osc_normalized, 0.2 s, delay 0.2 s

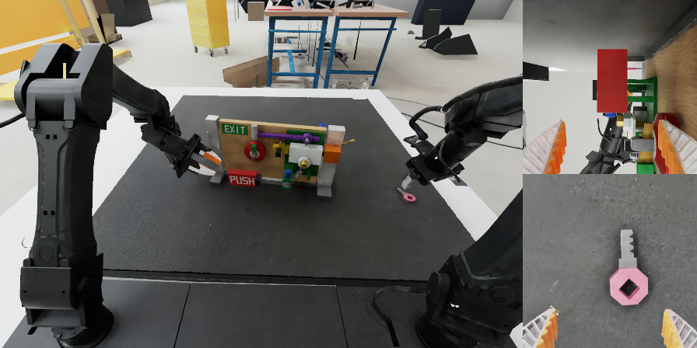R 337 -400 76, 30 -1 -95, 30 -95 10, 55. L 375 139 92, -15 -87 -47, 99 -17 -1, 46. Camera -123 -2 487, 76 2 -65, 2 -100 0

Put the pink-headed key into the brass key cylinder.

[0.008, -0.019, -0.002, -0.012, -0.011, -0.024, -0.20, 0.000, 0.000, 0.000, 0.000, 0.000, 0.000, -0.03]
